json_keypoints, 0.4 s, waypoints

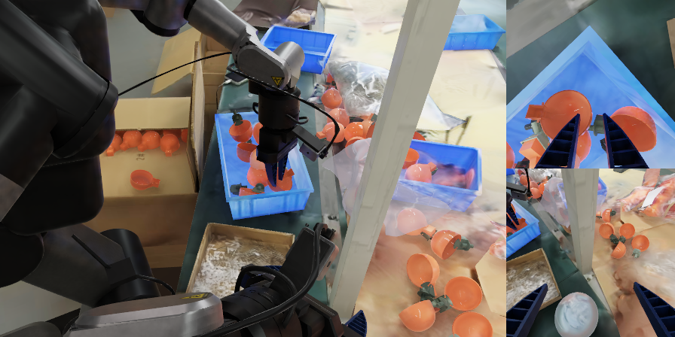R 241 -405 259, 74 33 -59, 41 -91 0, 102. L 409 -3 66, -7 -13 -99, -85 -51 13, 27. Camera 14 -645 774, 34 66 -67, 89 -46 0
{"right": {"points": [151.9, -444.3, 328.8, 215.9, -349.0, 258.4, 265.8, -460.5, 258.8]}, "left": {"points": [417.4, 12.7, 184.9, 388.9, -15.1, 69.3, 428.6, 8.5, 63.3]}}

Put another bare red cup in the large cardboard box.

{"left": {"points": [415.4, 11.3, 167.7, 386.7, -16.5, 52.2, 426.4, 7.3, 46.1]}}
